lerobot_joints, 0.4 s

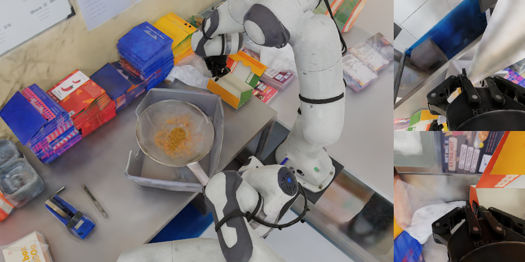R joints 28 23 -35 -136 36 149 -130, 480 -386 35, 0 8 -100, -100 -2 0, 12. L joints -39 -51 -69 -174 -22 135 -41, 112 56 144, 52 14 -84, 47 78 42, 31. Camera -115 354 1098, 37 -38 -85, -72 -69 0
{"right_j1.pos": 27.6, "right_j2.pos": 23.0, "right_j3.pos": -35.0, "right_j4.pos": -136.3, "right_j5.pos": 36.1, "right_j6.pos": 149.4, "right_j7.pos": -130.0, "right_grip.pos": 13, "left_j1.pos": -39.3, "left_j2.pos": -50.6, "left_j3.pos": -69.3, "left_j4.pos": -174.2, "left_j5.pos": -22.0, "left_j6.pos": 135.4, "left_j7.pos": -40.9, "left_grip.pos": 35}

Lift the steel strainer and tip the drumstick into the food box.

{"right_j1.pos": 29.4, "right_j2.pos": 20.2, "right_j3.pos": -37.3, "right_j4.pos": -137.2, "right_j5.pos": 32.9, "right_j6.pos": 148.1, "right_j7.pos": -127.6, "right_grip.pos": 0, "left_j1.pos": -40.9, "left_j2.pos": -53.1, "left_j3.pos": -65.5, "left_j4.pos": -173.6, "left_j5.pos": -20.7, "left_j6.pos": 131.8, "left_j7.pos": -38.5, "left_grip.pos": 0}
